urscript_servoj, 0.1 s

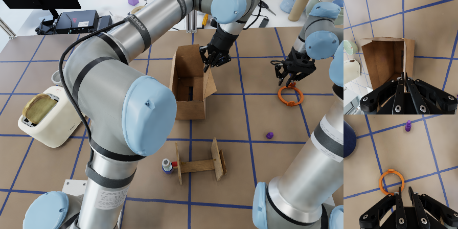R joints 73 -67 102 -118 -90 -182, 565 -410 65, -13 3 -99, 26 97 0, 26. L joints -123 -133 -52 -104 103 -35, 541 -63 187, -15 36 -92, -3 -93 -36, 3. Camera 1 -2 775, 49 10 -87, 6 -100 -8
servoj([1.2780, -1.1699, 1.7844, -2.0632, -1.5712, -3.1715]) # right
rq_move(180) # right
servoj([-2.1449, -2.3207, -0.9008, -1.8184, 1.7938, -0.6110]) # left
rq_move(245) # left

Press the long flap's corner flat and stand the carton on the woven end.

rq_move(181) # right
servoj([-2.1565, -2.3476, -0.8651, -1.8419, 1.7980, -0.6255]) # left
rq_move(255) # left
